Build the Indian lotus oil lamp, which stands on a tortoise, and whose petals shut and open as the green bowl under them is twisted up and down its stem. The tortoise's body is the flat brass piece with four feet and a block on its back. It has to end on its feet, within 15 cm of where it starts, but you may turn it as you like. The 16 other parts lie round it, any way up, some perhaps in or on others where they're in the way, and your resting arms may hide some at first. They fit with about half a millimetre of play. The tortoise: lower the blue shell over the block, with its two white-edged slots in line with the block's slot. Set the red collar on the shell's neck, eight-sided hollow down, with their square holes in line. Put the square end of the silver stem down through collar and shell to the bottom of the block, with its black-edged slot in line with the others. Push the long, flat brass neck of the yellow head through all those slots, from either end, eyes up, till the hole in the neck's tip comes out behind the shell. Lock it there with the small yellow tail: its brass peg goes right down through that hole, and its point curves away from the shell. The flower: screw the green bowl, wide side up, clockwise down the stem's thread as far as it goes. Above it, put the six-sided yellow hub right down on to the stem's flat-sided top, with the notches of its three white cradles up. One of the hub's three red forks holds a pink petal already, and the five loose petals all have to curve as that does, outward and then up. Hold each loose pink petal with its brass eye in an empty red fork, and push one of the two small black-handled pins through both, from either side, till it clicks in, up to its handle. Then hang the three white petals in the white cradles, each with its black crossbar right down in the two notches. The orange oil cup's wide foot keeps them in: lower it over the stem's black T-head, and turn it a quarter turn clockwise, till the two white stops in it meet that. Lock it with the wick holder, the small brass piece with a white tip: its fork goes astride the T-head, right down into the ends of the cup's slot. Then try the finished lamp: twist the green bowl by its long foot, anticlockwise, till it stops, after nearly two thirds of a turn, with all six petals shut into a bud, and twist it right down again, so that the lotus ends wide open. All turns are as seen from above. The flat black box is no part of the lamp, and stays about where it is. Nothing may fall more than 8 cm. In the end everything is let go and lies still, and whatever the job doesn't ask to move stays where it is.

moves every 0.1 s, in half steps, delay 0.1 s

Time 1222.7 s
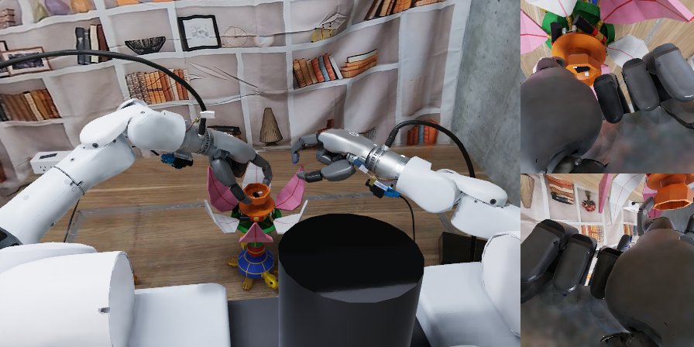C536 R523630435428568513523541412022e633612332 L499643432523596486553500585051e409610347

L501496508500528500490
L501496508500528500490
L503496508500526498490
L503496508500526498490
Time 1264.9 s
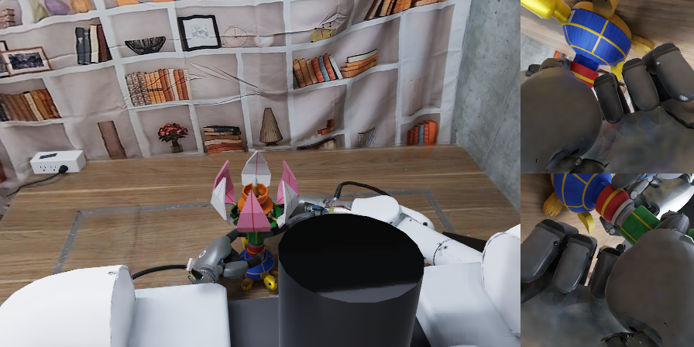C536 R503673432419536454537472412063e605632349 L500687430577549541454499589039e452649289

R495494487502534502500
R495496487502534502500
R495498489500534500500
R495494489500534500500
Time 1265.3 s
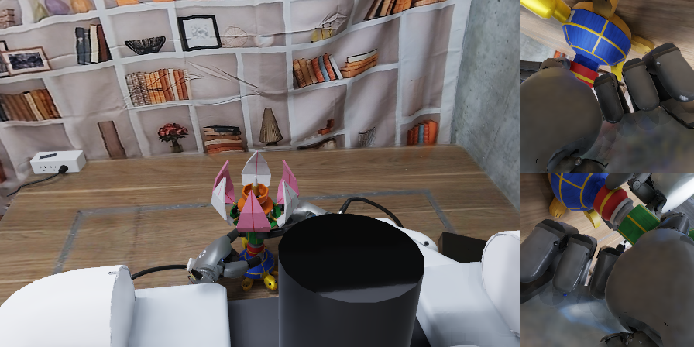C536 R502672432410536478513473405063e611635336 L500687430577550541454499589039e452649289

R495494491500534500500
R495496491500534502500
R493498489500534502500
R491502485498534502500
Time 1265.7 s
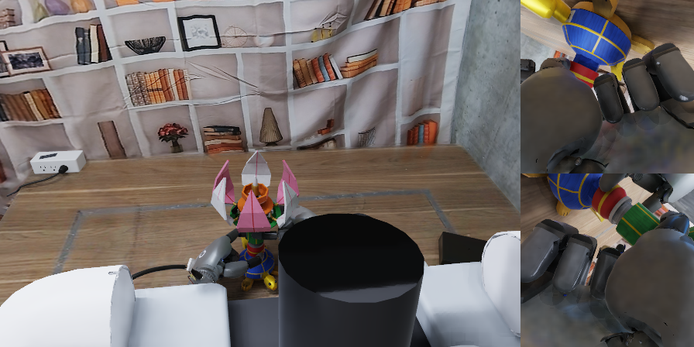C536 R502672432407537502487473404064e609639325 L500687430577550541454499589039e452649289

R491502487498534502500
R491502489498534502500
R493502491498534500500
R493502491500534500500
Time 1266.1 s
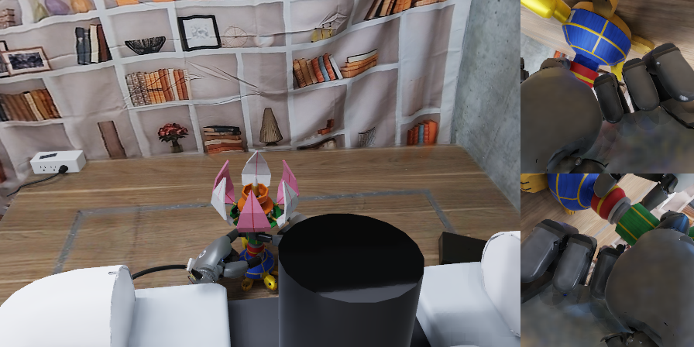C536 R502672431411537526463473411064e601644317 L500687430577550541454499589039e452649289

R491504491500518502500
R491508491
R502506500498500500463
R502504500498500500463
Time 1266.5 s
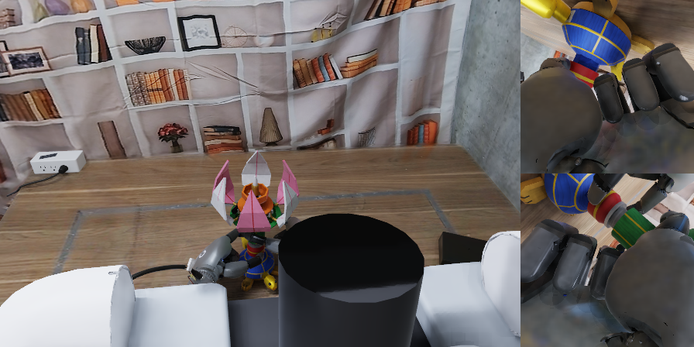C536 R501671430414536536453473416053e594647313 L500687430577550541454499589039e452649289

R502502500500500500488
R500504500500500498490
R500504500500500498490
R502502500500500500490
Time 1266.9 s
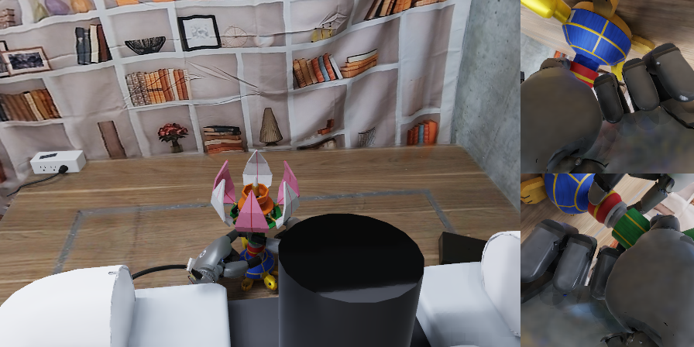C536 R501671430414536536453473416041e595647313 L500687430577549541454499589039e452649289

hold
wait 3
R504502502498486500490
R508500505498470500490
R509498507500464498490
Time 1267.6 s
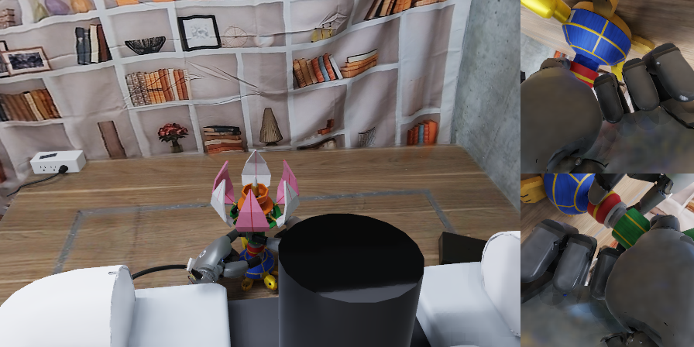C536 R501671430411536529460472413041e598646315 L500687430577549541454499589039e452649289

R509498507502466498490
R509498507502466498490
R507498507500466498490
R506500505500466500490
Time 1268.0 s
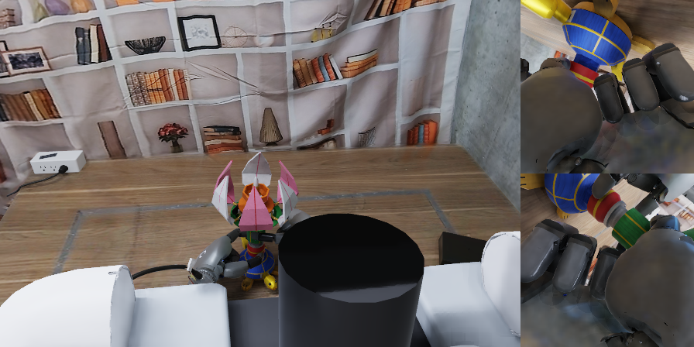C536 R501671430407536505484472405041e608640323 L500687430577549541454499589039e452649289

R502502502500466500490
R504502504500464498490
R504502504500464498490
R502502504500464500490
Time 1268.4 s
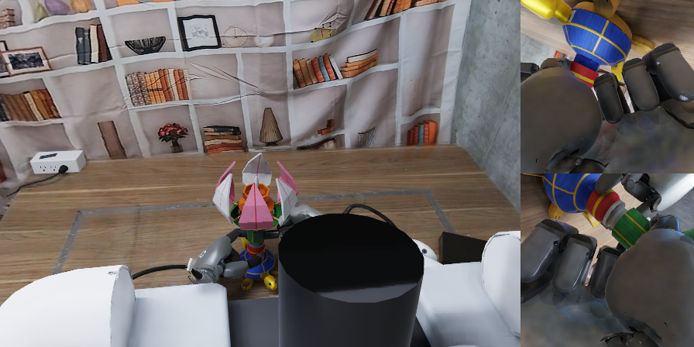C536 R502671430409536481509472404041e612635333 L500687430577549541454499589039e452649289

R500500504500464500490
R499500506500466498490
R499500506502466500490
R499500506500464500490
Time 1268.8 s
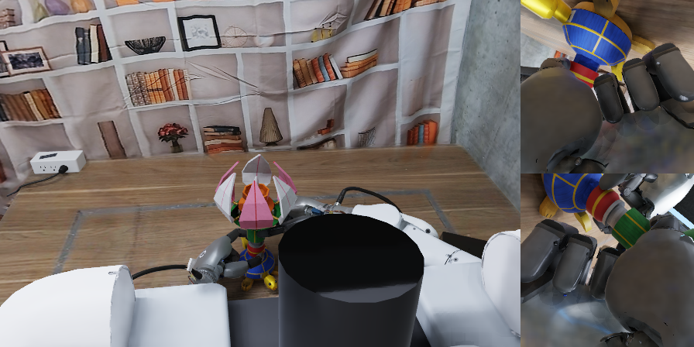C536 R502670430417536458533473410041e608632345 L500687430577549541454499589039e452649289

R499500506500464500490
R501502506500464498490
R502504504500464498490
R502504504500480498490
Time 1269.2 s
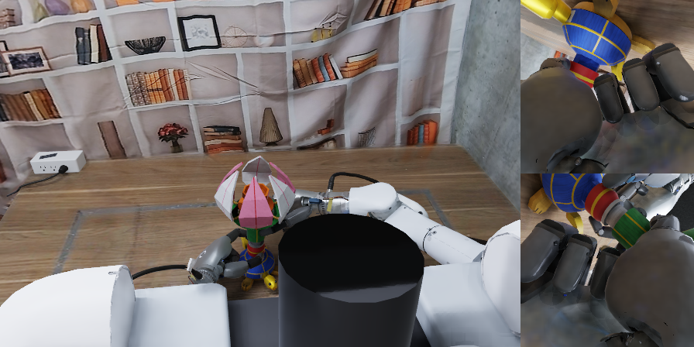C536 R502670430431536438556473422041e598629359 L500687430577549541454499589039e452649289

R502506504
R500504502500500500528
R502504500500500500528
R502502500500514500515
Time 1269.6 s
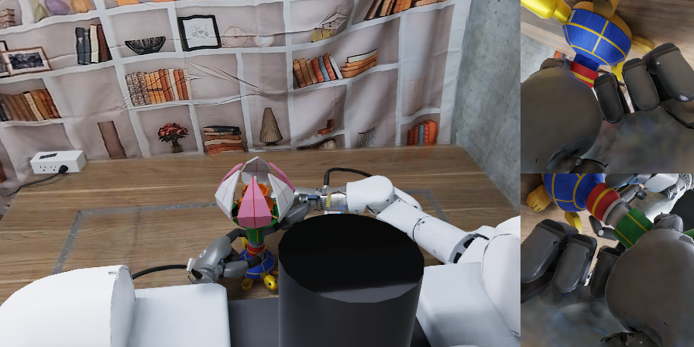C536 R502671431434536434560472425055e593627364 L500687430577550541454499589039e452649289

R498498498502528500500
R497498488502532500500
R490492483502532502500
R489488485502532504500
